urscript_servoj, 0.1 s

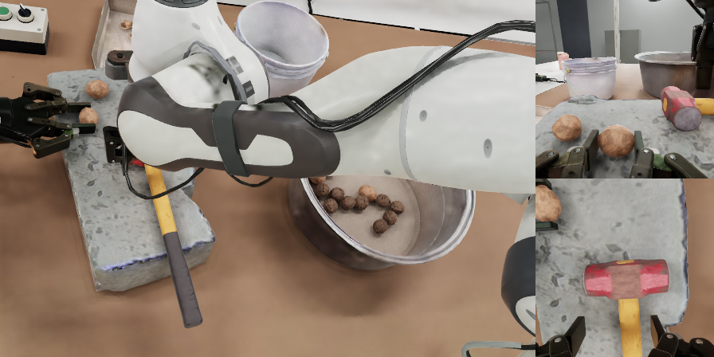R joints 65 27 -18 -103 14 128 31, 417 -24 140, -2 3 -100, 19 -98 -3, 71. L joints -76 51 50 -125 -143 91 143, 528 80 114, 23 -96 -16, -97 -23 -1, 40. Camera -18 11 847, 49 -28 -83, -12 -96 25
servoj([1.1334, 0.4629, -0.3109, -1.7998, 0.2393, 2.2416, 0.5355]) # right
rq_move(50) # right
servoj([-1.3230, 0.8886, 0.8710, -2.1855, -2.4901, 1.5832, 2.4873]) # left
rq_move(138) # left

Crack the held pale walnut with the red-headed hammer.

servoj([1.1374, 0.4869, -0.3189, -1.8111, 0.2146, 2.2648, 0.5280]) # right
rq_move(52) # right
servoj([-1.3182, 0.9046, 0.8645, -2.1686, -2.4947, 1.6046, 2.4672]) # left
rq_move(254) # left
